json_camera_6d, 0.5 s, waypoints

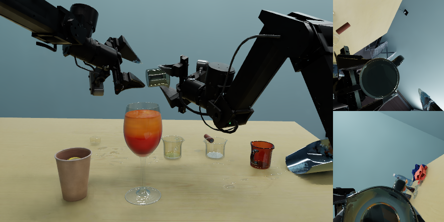R -14 -94 815, -75 -40 53, -1 80 60, 54. L -71 -102 778, 72 27 64, -20 -80 57, 87. Camera 320, 0 -97 -23
{"right": {"position": [-0.014, -0.094, 0.815], "rotation": [0.667, -0.441, 0.601, -0.009, 0.801, 0.598], "gripper": 0.054}, "left": {"position": [-0.071, -0.102, 0.778], "rotation": [-0.658, 0.540, 0.525, -0.204, -0.799, 0.566], "gripper": 0.087}}

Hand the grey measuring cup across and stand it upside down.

{"right": {"position": [-0.014, -0.094, 0.815], "rotation": [0.667, -0.441, 0.601, -0.009, 0.802, 0.598], "gripper": 0.013}, "left": {"position": [-0.029, -0.088, 0.814], "rotation": [-0.659, 0.539, 0.525, -0.203, -0.799, 0.566], "gripper": 0.088}}
